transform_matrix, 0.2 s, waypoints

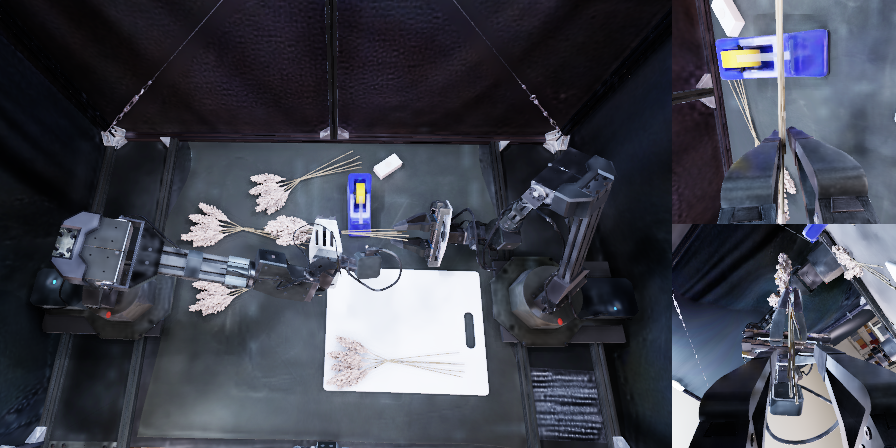R 124 -142 117, -1 100 5, -64 3 -77, 28. L 124 -6 122, 67 -24 -70, -72 1 -70, 2. Camera -168 -18 971, 34 1 -94, 2 -100 0
right matrix: 0.768 -0.641 -0.013 0.124 0.040 0.027 0.999 -0.142 -0.640 -0.767 0.047 0.117; gripper: 0.028
left matrix: -0.174 -0.718 0.674 0.124 -0.970 0.007 -0.243 -0.006 0.170 -0.696 -0.698 0.122; gripper: 0.002

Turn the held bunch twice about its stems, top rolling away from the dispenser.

right matrix: 0.764 -0.644 -0.021 0.125 0.050 0.027 0.998 -0.139 -0.643 -0.764 0.053 0.120; gripper: 0.000
left matrix: -0.179 -0.720 0.670 0.125 -0.969 0.011 -0.246 -0.005 0.170 -0.694 -0.700 0.123; gripper: 0.000
